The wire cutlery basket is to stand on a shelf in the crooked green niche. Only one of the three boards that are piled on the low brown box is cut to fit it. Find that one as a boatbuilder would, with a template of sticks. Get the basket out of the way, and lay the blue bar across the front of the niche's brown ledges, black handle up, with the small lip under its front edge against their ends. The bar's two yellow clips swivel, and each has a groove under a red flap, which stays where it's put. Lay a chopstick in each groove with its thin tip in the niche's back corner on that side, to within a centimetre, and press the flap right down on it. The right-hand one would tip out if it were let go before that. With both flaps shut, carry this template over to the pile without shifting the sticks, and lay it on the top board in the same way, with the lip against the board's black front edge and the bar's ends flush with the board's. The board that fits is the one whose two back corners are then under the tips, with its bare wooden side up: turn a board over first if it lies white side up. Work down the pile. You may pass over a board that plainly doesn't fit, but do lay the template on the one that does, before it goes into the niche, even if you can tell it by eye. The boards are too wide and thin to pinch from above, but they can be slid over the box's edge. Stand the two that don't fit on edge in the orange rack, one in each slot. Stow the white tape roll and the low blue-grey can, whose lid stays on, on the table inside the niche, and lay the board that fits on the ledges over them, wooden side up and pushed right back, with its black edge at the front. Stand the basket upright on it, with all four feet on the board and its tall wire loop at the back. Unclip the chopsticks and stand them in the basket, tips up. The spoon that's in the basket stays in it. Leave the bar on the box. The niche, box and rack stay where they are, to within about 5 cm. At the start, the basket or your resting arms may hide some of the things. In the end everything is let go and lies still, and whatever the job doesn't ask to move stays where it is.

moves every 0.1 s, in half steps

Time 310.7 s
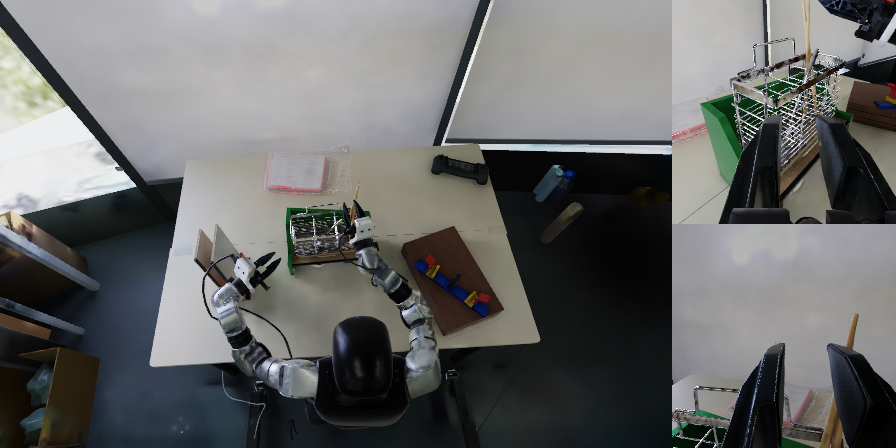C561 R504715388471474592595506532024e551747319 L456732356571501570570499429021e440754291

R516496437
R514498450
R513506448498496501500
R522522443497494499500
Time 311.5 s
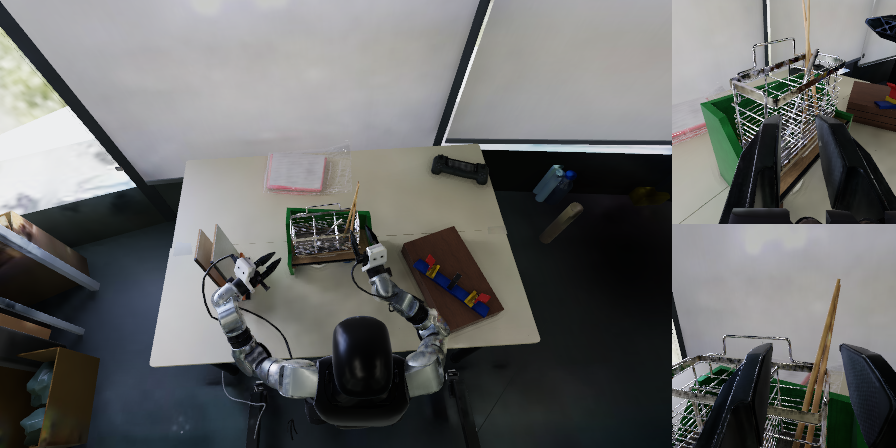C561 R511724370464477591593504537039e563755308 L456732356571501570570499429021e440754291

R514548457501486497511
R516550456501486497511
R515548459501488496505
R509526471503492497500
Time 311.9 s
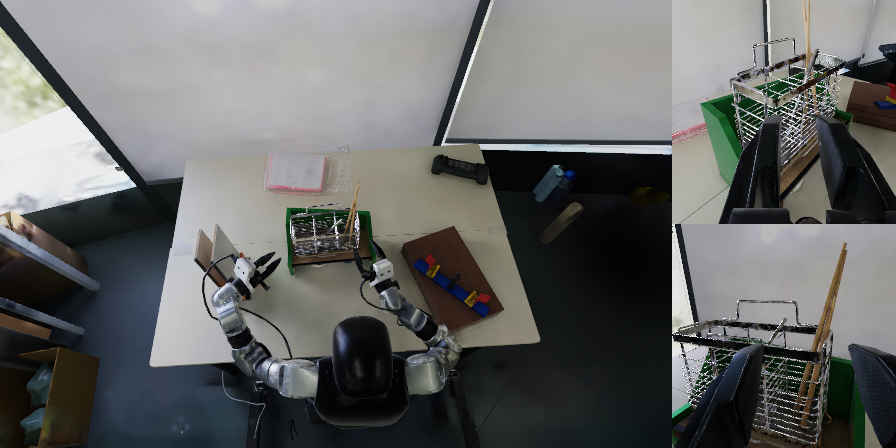C561 R514733363457478588590502544049e569759298 L456732356571501570570499429021e440754291

R507522478504492499500
R510526480502494499500
R512530481499494498500
R509524484
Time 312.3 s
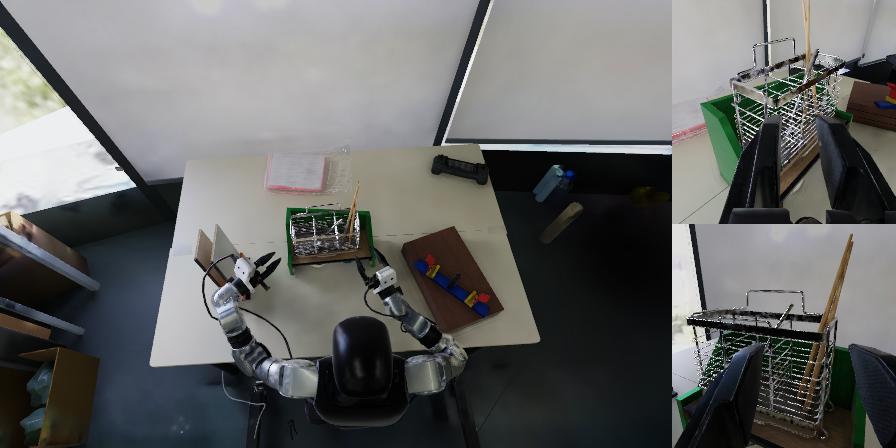C561 R515736360453477585588501548049e572760292 L456732356571501570570499429021e440754291

R508522487499496498500
R507520489
R507520491497498499500
R507520491
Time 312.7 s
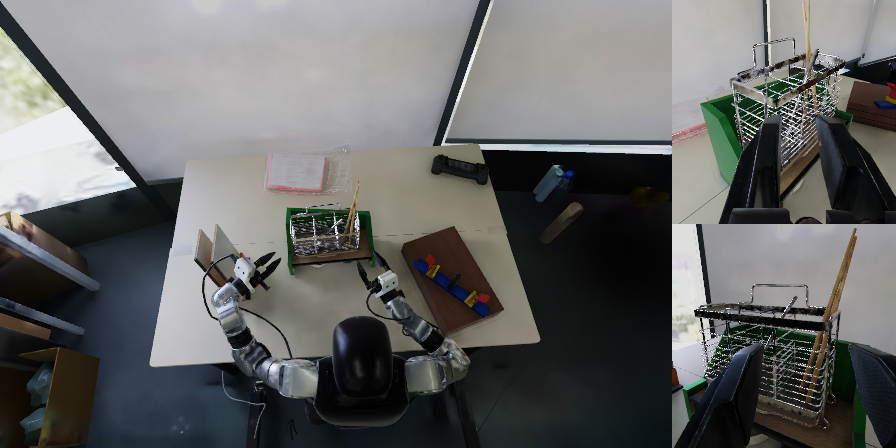C561 R516739357451477584586500550049e573760289 L456732356571501570570499429021e440754291

R507522491497498497500
R508518493
R507514495
R506510500
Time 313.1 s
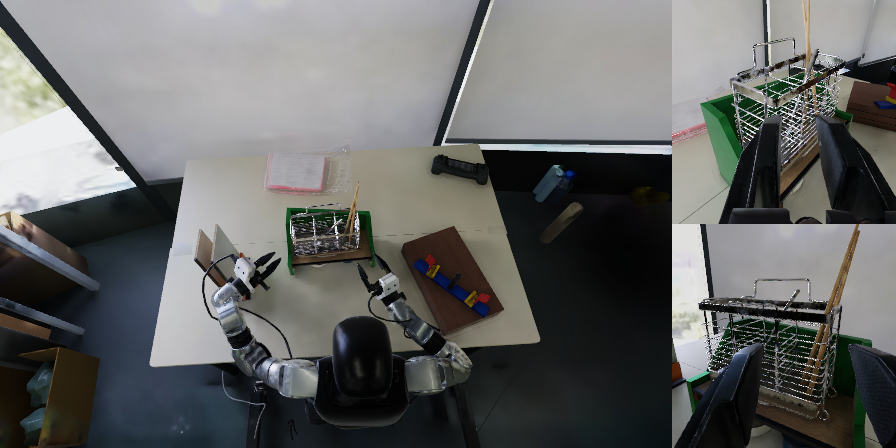C561 R516740356450478584586499551049e574760288 L456732356571501570570499429021e440754291

R504510501
R504510501
R504510501
R504510501
R504510501
R504510501
R504508501
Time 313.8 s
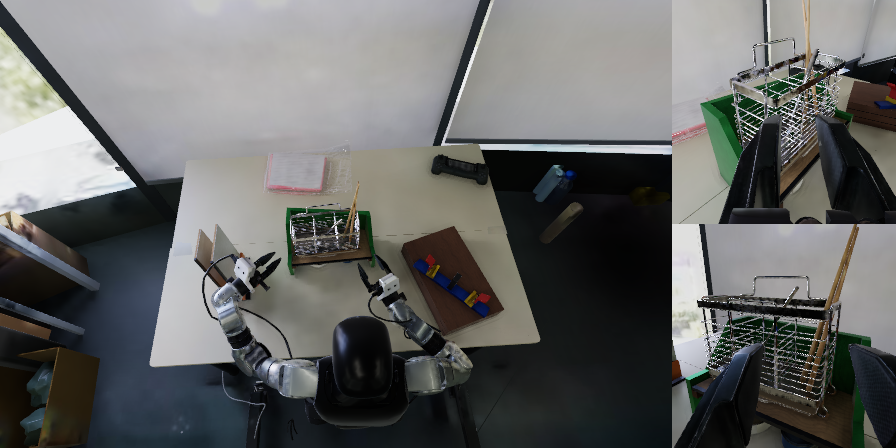C561 R516741356450478584586500551049e574760287 L456732356571501570570499429021e440754291

R503504501
hold
hold
hold
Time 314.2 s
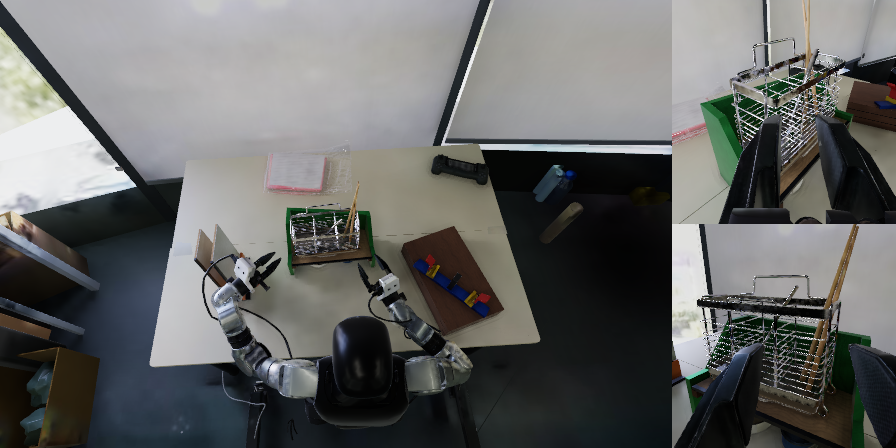C561 R516741356450479584586500551049e574760287 L456732356571501570570499429021e440754291

hold
hold
hold
hold
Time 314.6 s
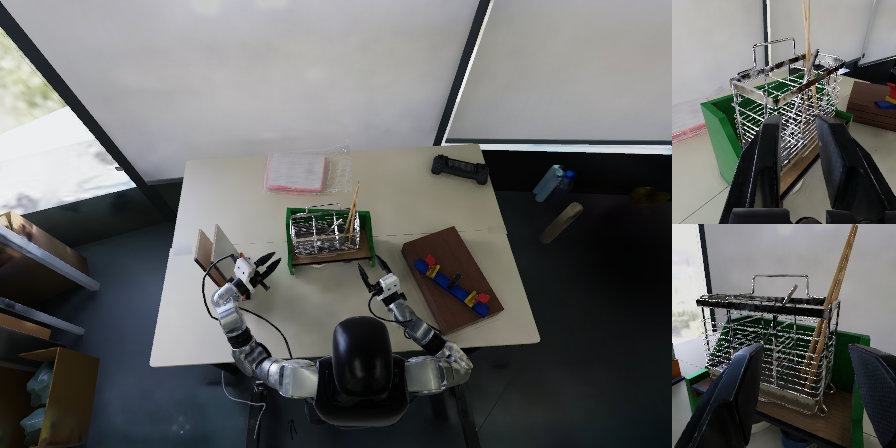C561 R517741356450479584586500551049e574760287 L456732356571501570570499429021e440754291

hold
hold
hold
hold
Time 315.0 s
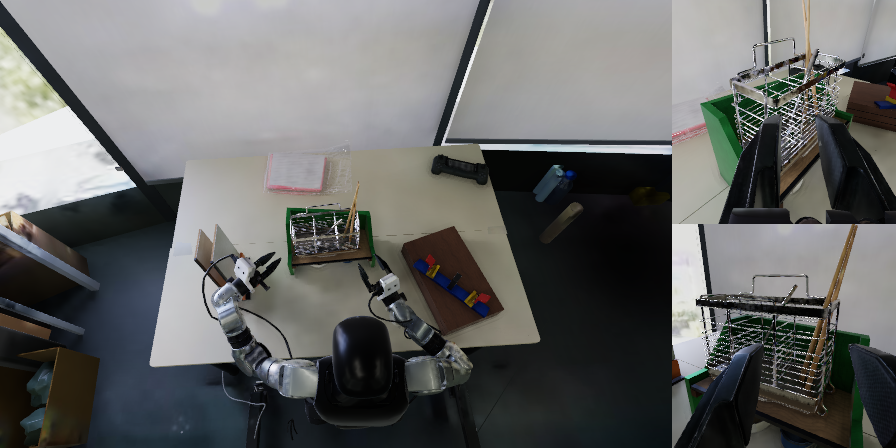C561 R517741356450479584586500551049e574760287 L456732356571501570570499429021e440754291

done
